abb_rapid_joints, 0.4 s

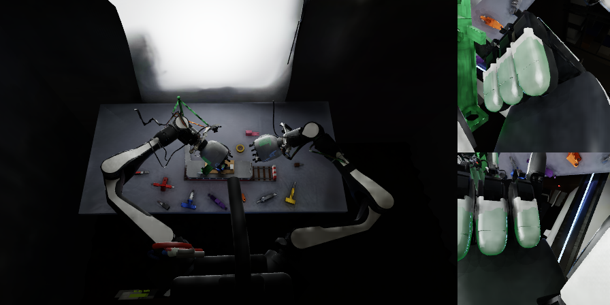R joints 1 -45 59 -130 70 12, 380 -169 212, -2 -18 -98, 16 -97 18, 85, tips 25 125 70, 31 14 81, 15 70 -3, 30 67 -19, 44 66 -31. L joints 11 -74 78 113 -79 13, 379 38 150, 25 -21 -94, -63 -77 0, 27, tips 8 -100 86, 6 -47 89, 16 -80 19, 36 -79 13, 54 -79 7. Camera -132 25 1203, 46 -3 -89, -1 -100 2
T_ROB_R: MoveAbsJ [0.5,-45.0,58.9,-130.1,69.6,11.8], vmax, fine, tool0;
T_ROB_R: g_MoveTo 84.9;
T_ROB_R: Set_thumb [25.1,124.5,69.9];
T_ROB_R: Set_index [30.7,14.1,81.2];
T_ROB_R: Set_middle [14.8,69.7,-3.2];
T_ROB_R: Set_ring [29.8,66.9,-18.7];
T_ROB_R: Set_little [43.9,66.2,-31.4];
T_ROB_L: MoveAbsJ [10.7,-74.1,78.2,113.4,-79.3,12.8], vmax, fine, tool0;
T_ROB_L: g_MoveTo 27.2;
T_ROB_L: Set_thumb [7.9,-100.2,85.5];
T_ROB_L: Set_index [6.4,-47.2,88.7];
T_ROB_L: Set_middle [16.0,-79.5,19.4];
T_ROB_L: Set_ring [35.9,-78.9,13.2];
T_ROB_L: Set_little [54.0,-79.4,7.2];

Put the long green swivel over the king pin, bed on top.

T_ROB_R: g_MoveTo 89.7;
T_ROB_R: Set_thumb [25.2,123.9,70.0];
T_ROB_R: Set_index [30.9,14.7,81.1];
T_ROB_L: MoveAbsJ [11.8,-73.1,76.3,113.1,-78.3,13.9], vmax, fine, tool0;
T_ROB_L: g_MoveTo 0.0;
